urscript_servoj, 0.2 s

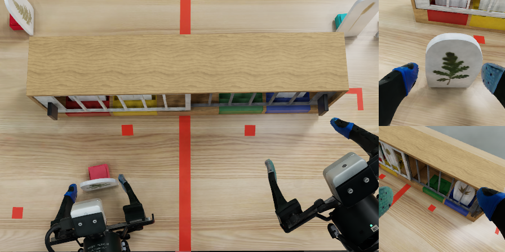R joints -43 30 12 115 17 25 -1, 240 -164 209, 82 45 -36, 51 -85 9, 94. L joints 28 -1 16 69 -17 21 -31, 204 137 41, 90 18 -39, 20 -98 0, 73. Camera 135 -14 822, 21 0 -98, -1 -100 0
servoj([-0.7420, 0.5312, 0.2105, 2.0089, 0.3043, 0.4308, -0.0101]) # right
rq_move(0) # right
servoj([0.4896, -0.0253, 0.2861, 1.2023, -0.2957, 0.3750, -0.5435]) # left
rq_move(57) # left

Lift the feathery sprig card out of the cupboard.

rq_move(136) # left
